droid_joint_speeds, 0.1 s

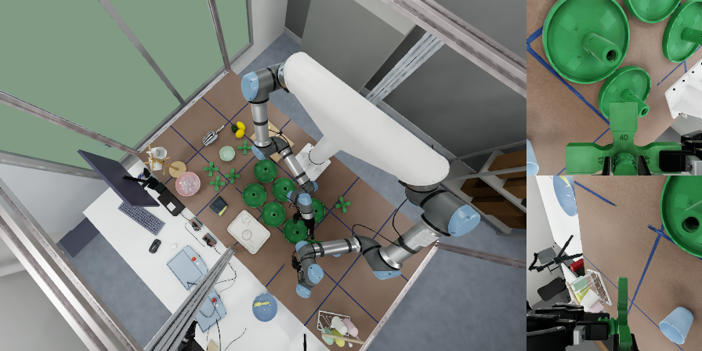R joints 21 -19 57 -30 84 143, 481 333 277, 44 74 -51, -70 -8 -71, 12. L joints -65 -139 -74 -15 -146 56, 525 375 270, -69 -10 -71, -42 -75 51, 31. Camera 554 -51 1503, -13 -12 -98, -67 74 0

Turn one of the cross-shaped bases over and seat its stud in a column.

[0.44, 0.00, 0.49, -1.45, 1.18, 0.42, 1.00, -0.06, -0.11, 0.11, 0.04, 0.04, 0.05, 0.45]
